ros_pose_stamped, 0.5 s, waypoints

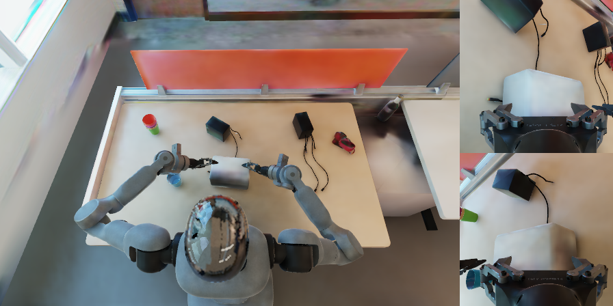R 447 -105 150, 42 56 -71, -8 -76 -64, 102. L 467 94 152, 28 -64 -72, -9 -76 64, 101. Camera -87 -39 1366, 46 3 -89, 1 -100 -2
right_pose: {position: {x: 0.4472, y: -0.1055, z: 0.1503}, orientation: {x: -0.919, y: 0.111, z: -0.190, w: 0.326}}
right_gripper: {position: 0.1018}
left_pose: {position: {x: 0.4675, y: 0.0941, z: 0.1521}, orientation: {x: 0.926, y: 0.009, z: 0.150, w: 0.346}}
left_gripper: {position: 0.1008}

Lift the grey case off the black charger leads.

right_pose: {position: {x: 0.4477, y: -0.0972, z: 0.1355}, orientation: {x: -0.919, y: 0.113, z: -0.188, w: 0.328}}
left_pose: {position: {x: 0.4679, y: 0.0874, z: 0.1367}, orientation: {x: 0.927, y: 0.011, z: 0.150, w: 0.343}}
left_gripper: {position: 0.1014}
